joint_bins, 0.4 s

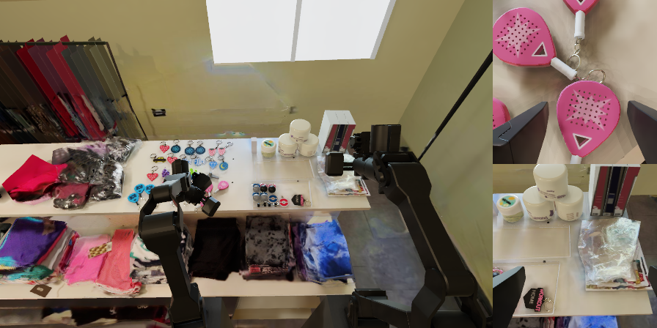R joints -1 70 74 -44 -1 1, 353 -231 293, 78 0 -63, -1 -100 -2, 86. L joints 10 112 68 -27 20 46, 412 240 15, 35 -29 -89, -63 -78 0, 54. Camera -128 62 820, 67 2 -74, -1 -100 -3

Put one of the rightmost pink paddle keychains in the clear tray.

128 128 128 128 128 128 255 128 128 128 128 128 128 110
